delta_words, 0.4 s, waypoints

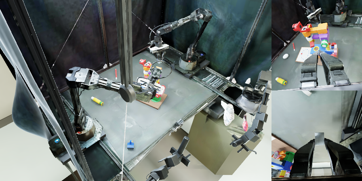R 183 916 1248, 7 97 -21, 87 4 49, 22. L 79 748 828, 14 35 93, 94 26 -24, 0. Camera 1017, 0 71 71, 100 0 0

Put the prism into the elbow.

R right 6 up 53 near 53 tipaway 2 ccw 28 tipleft 7 close 22 L right 0 tipaway 0
